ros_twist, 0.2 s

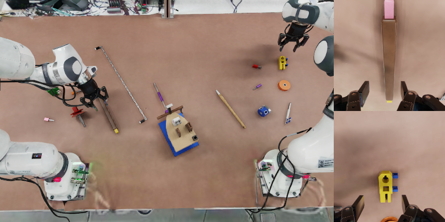R 619 -675 95, -28 -9 -96, -17 -98 14, 63. L 302 367 65, -44 -24 -87, 49 -87 0, 53. Camera -85 18 1042, 34 0 -94, -1 -100 -1

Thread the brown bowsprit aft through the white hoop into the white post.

right_twist: {linear: {x: 0.000, y: 0.000, z: 0.000}, angular: {x: 0.00, y: 0.00, z: 0.00}}
right_gripper: {position: 0.063}
left_twist: {linear: {x: -0.014, y: -0.009, z: -0.029}, angular: {x: 0.00, y: 0.00, z: 0.00}}
left_gripper: {position: 0.052}
